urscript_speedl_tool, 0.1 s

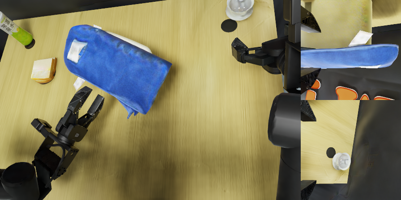R 148 498 318, -15 60 79, 98 2 18, 108. L -321 556 227, 52 0 86, -1 -100 0, 73. Camera 712, -24 92 31, 97 25 0

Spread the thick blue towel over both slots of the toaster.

speedl(in_tool([0.000, 0.000, 0.000, 0.00, 0.00, 0.00]), a=5) # right
rq_move(0) # right
speedl(in_tool([-0.001, 0.001, 0.043, -0.03, 0.00, 0.03]), a=5) # left
rq_move(86) # left
